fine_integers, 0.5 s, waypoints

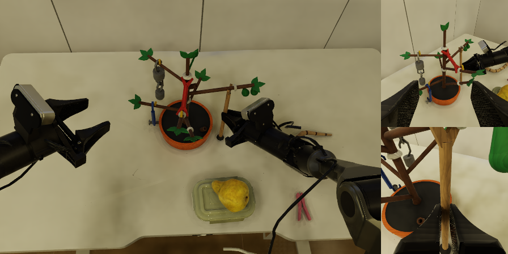R 470 -111 101, 67 65 -36, 65 -74 -13, 9. L 327 163 319, 66 -69 -31, -72 -69 1, 60. Camera -2 0 855, 50 -2 -86, 1 -100 3
46979,-11107,10102,-21327,-6948,-13831,915,32681,16253,31853,20427,-8653,14827,5956

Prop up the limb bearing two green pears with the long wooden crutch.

48476,-11333,11032,-20138,-8254,-15529,0,32681,16253,31854,20442,-8639,14819,5988
